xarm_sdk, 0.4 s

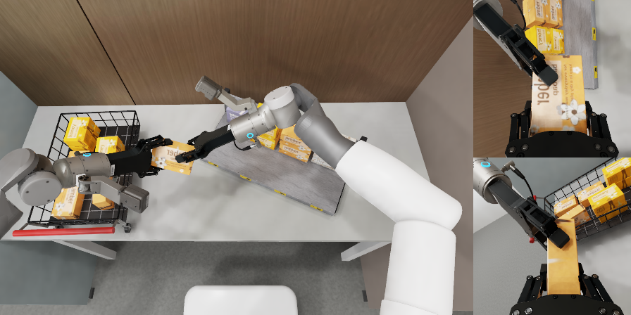R 462 125 270, -20 90 -38, 86 -2 -51, 35. L 459 168 270, 48 -68 -56, -50 32 -81, 63. Camera 139 -25 879, 45 3 -89, 0 -100 -3
right.set_servo_cartesian([461.6, 124.9, 270.4, -126.8, -50.8, 42.8])
right.set_gripper_position(406)
left.set_servo_cartesian([458.7, 167.6, 270.5, -124.7, -10.7, -137.6])
left.set_gripper_position(740)

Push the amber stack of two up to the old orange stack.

right.set_servo_cartesian([461.4, 124.9, 270.5, -126.8, -50.7, 42.8])
right.set_gripper_position(0)
left.set_servo_cartesian([457.9, 168.6, 270.4, -124.7, -10.7, -137.6])
left.set_gripper_position(850)
